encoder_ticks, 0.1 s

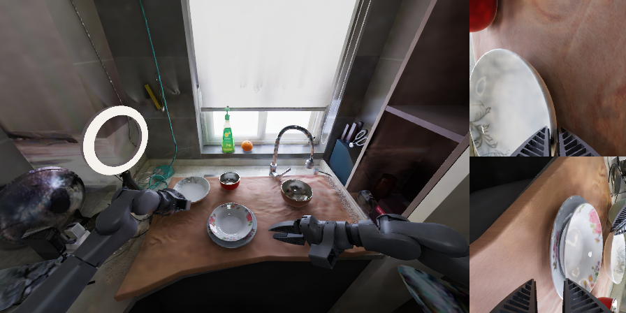R joints -72 -59 1 -113 -44 40 23, 424 -119 76, 41 71 -57, 29 49 82, 27. L joints 53 36 9 -112 56 10 -58, 600 262 39, 65 -12 -75, -74 13 -66, 7. Base. Camera 51 25 650, 84 0 -55, 0 -100 0
1224,1372,2056,764,1553,2501,2308,27,2655,2460,2150,770,2684,2165,1388,7,0,0,2048

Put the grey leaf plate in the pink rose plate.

1224,1372,2056,764,1553,2501,2308,28,2636,2471,2163,750,2679,2189,1363,0,0,0,2048
